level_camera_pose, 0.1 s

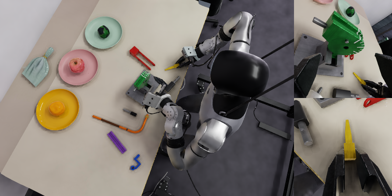R 153 963 467, -78 55 -29, -34 0 94, 16. L 16 839 310, -52 38 77, 44 -65 62, 81. Camera 972, 0 96 30, 100 0 0
R538741367422555471466500594016 L504710327448538577544435562081

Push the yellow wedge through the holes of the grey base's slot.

R538736367422555472466500594000 L504710327448538577544435562082
